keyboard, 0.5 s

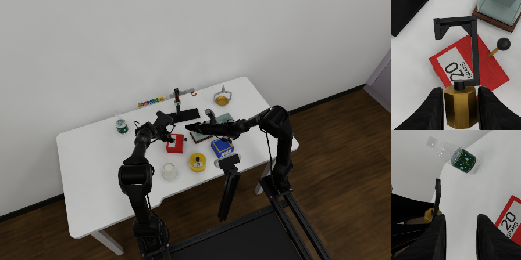R -31 1010 731, -94 26 24, 34 84 42, 21. L -136 1016 702, 29 81 50, 82 7 -57, 24. Camera 1181, 0 81 58, 100 0 0

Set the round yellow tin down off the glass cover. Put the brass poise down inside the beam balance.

R> a8 r6 s9 k5 q3 j6 x1 L> x11
